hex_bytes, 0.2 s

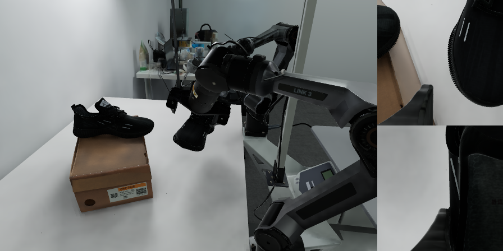R 54 398 779, -34 85 -41, -92 -21 33, 81. L 15 285 574, -16 74 65, 95 30 -11, 100. Camera 552, 0 48 88, 100 0 0

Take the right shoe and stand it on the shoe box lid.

92283986087782771D7FC80080080080080080000F
